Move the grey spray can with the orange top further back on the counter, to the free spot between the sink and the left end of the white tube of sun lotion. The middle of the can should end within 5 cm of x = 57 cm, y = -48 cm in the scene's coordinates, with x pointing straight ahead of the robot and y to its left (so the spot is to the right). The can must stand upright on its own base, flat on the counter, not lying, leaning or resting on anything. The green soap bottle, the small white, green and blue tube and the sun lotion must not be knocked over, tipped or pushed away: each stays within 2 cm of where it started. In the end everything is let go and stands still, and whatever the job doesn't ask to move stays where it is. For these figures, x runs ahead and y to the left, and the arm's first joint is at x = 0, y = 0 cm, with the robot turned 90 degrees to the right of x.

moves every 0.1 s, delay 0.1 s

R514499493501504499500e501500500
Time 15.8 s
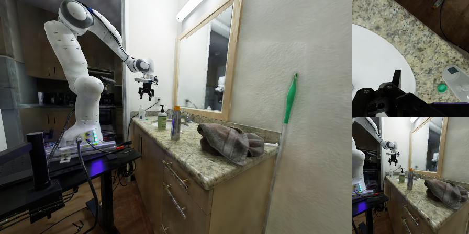C508 R432506499488599506408487537088e366406408

R552496472502515497500e503500500
R597492436503529494500e505500499
R623489393503538492500e507500498
R573493428501523494500e504500499
R564493411500525494500e504500497
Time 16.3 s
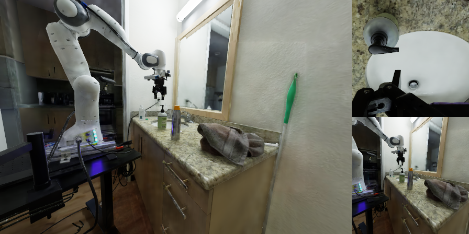C508 R474503463502599513433492574088e367406407

R569492375499538492500e504500496
R557494382499525493500e503501495
R528494396499520495500e499501494
R520493416498525495500e501500497
R517496393497520495500e502500497
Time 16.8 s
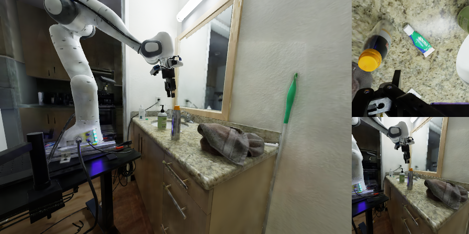C508 R495500416517598507474498597088e368406405

R501497457500506498500e497500497
R503499513
R502502507
R500499494
R500498498
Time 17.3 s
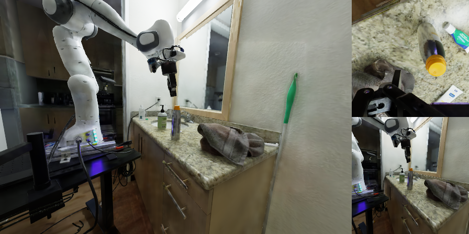C508 R497499396520598503486500599088e369406405

hold
hold
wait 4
R502509503
R504517506
R508528510
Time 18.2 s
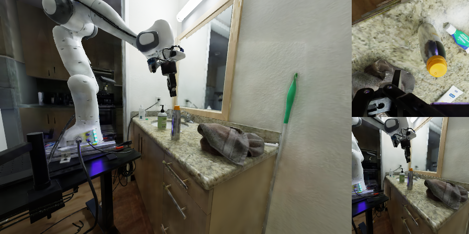C508 R497502398520598503485500599088e370406405

R509531510
R508525507
R506520504
R505517503
R505518502
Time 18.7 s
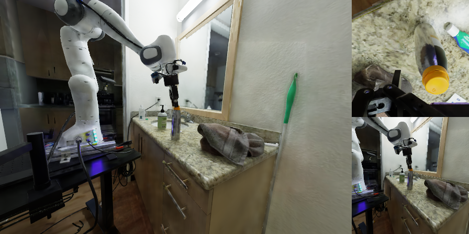C508 R500514401520598503486500599088e377406409

R505515502
R504510502
R502505501
R502505501
R502506501
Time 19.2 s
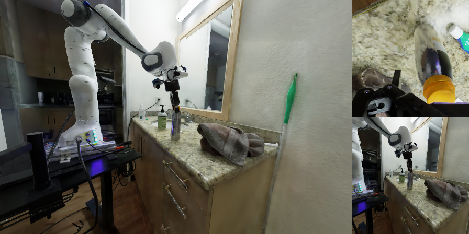C508 R502519401520598503485500599088e382407411

R502508501
R503508501
R503507501
R502504501
hold
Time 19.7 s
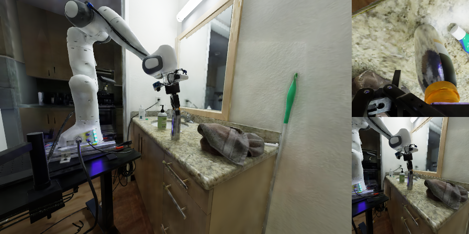C508 R502523401520598503485500599088e384407412

hold
hold
hold
hold
R500500500500500500460
R500500500500500500460
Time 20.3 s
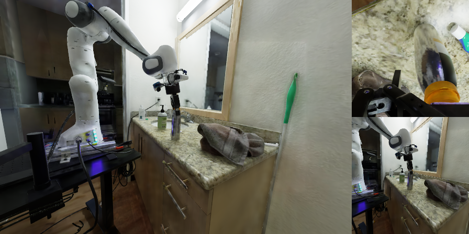C508 R503523401520598503485500599085e385407413

R500500500500500500460
R500500500500500500460
R500500500500500500460
R500500500500500500460
R500500500500500500460
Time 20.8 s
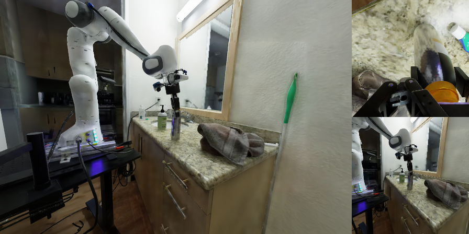C508 R503523401520598503485500599051e385407413

R500500500500500500460
R500500500500500500460
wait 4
R500492500
R500483500
R500475500
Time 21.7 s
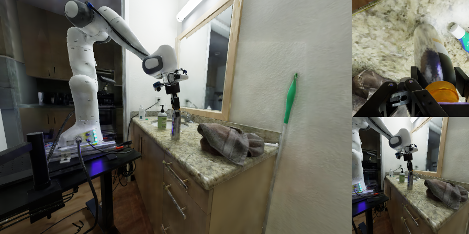C508 R503522402521598503485500599051e384407412

R499474499
R500486499
R500496499
hold
hold
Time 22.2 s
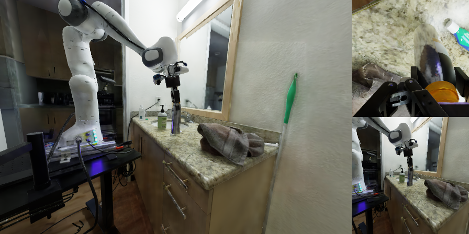C508 R502514401520598504485499599051e380406410

hold
hold
hold
hold
R505500507
R510500514
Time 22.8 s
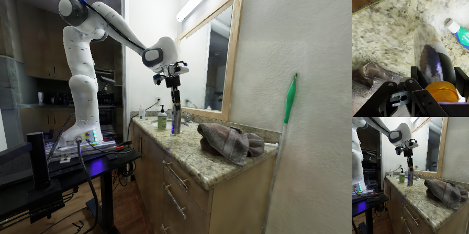C508 R503514402521598503485500599051e381407411

R518500524
R522501528
R517500521
R516500521
R518499523
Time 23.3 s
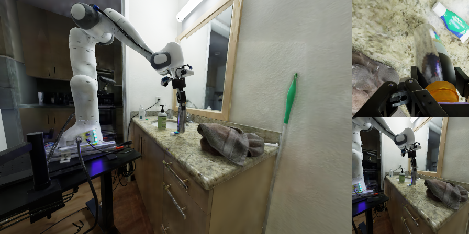C508 R511514413520598503485500599051e388408416

R520499526
R521501526
R520500524
R519499524
R519501526
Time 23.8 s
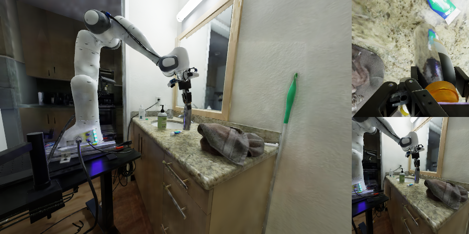C508 R521514425521598503485500599051e396411423

R520500526
R519499525
R520499525
R521500525
R520499525
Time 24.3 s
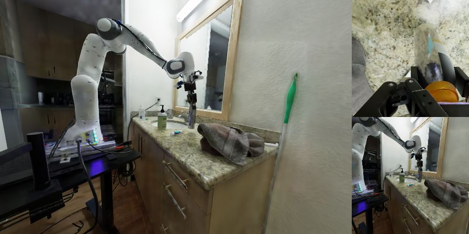C508 R531514438521598503485500599051e404415430

R520500526
R521499525
R520499524
R519502525
R518503522
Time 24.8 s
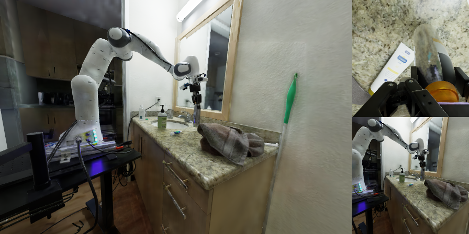C508 R542515453520598503485500599051e413422437

R517503521
R510502512
R506506506
R503509504
R505512505
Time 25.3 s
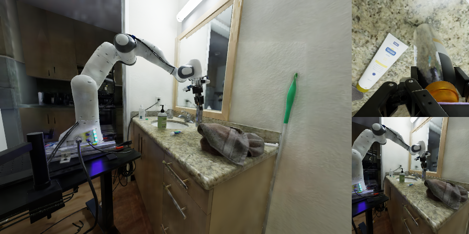C508 R547517459520598503485500599051e418427440

R505510505
R504506504
R502505502
R502506502
R501507501
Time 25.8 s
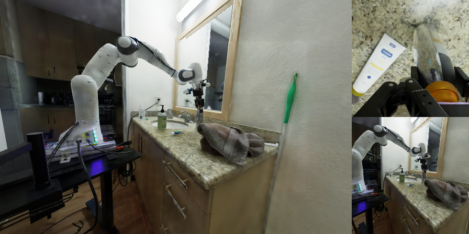C508 R548522460520598503485500599051e420430442

R501507500
R500504500
R500503500
R500503500
R500503500
R500503500
R500503500
R499503501
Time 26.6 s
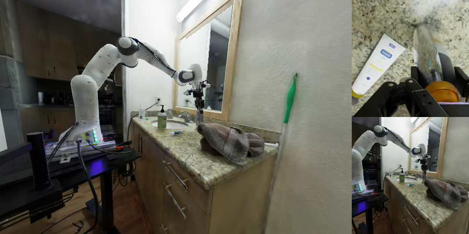C508 R549523460520598503485500599051e421430442

R499503501
R499503501
R499503501
R499503501
R499503501
R499503501
R499503501500500500537
R499503501500500500537
R499503501500500500537
R501500500500500500529
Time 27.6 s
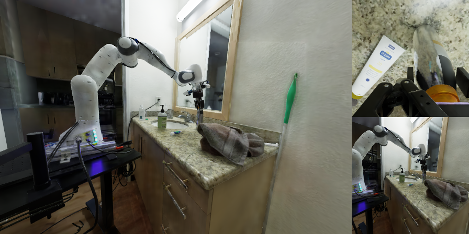C508 R548524460520598503485500599068e421430442

R500498500500500500520
R500498499500500500511
hold
hold
hold
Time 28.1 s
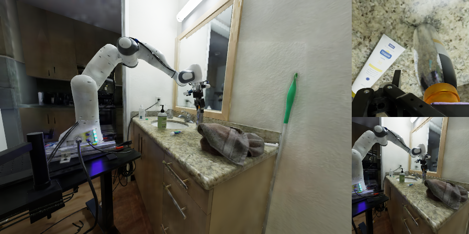C508 R549524460521598503485500599088e420429441

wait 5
R497488500
R494475500
R490456498
R488448497
R490455497
R492465498
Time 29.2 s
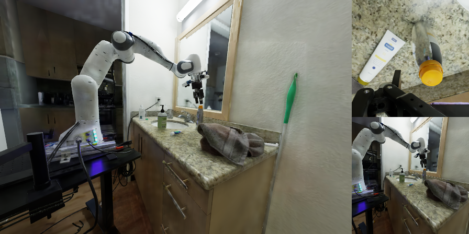C508 R544503460521598504485499599088e414424439

R498486499
R500497499
R501503499
R502501499
hold
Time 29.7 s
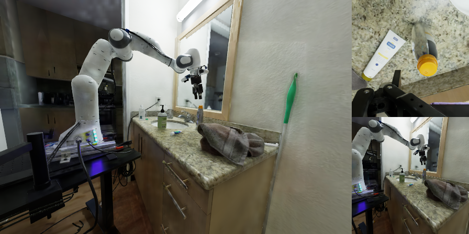C508 R543499460520598504485499599088e412422438

hold
hold
hold
hold
hold
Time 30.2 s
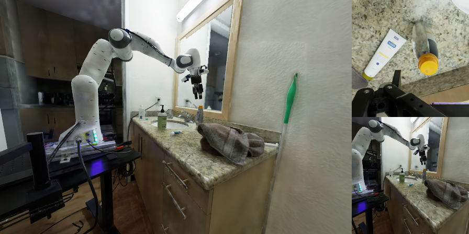C508 R543499460521598503485500599088e412422438

hold
hold
hold
hold
hold
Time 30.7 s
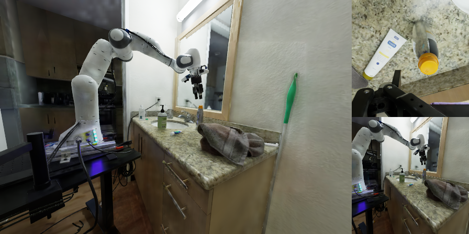C508 R543499460521598503485500599088e412422438

hold
hold
hold
hold
hold
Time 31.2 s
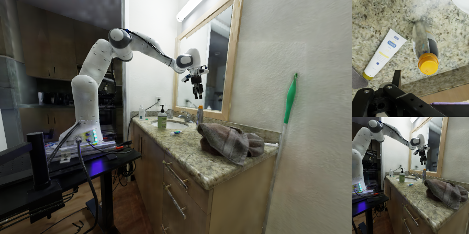C508 R543499460521598503485500599088e412422438

done
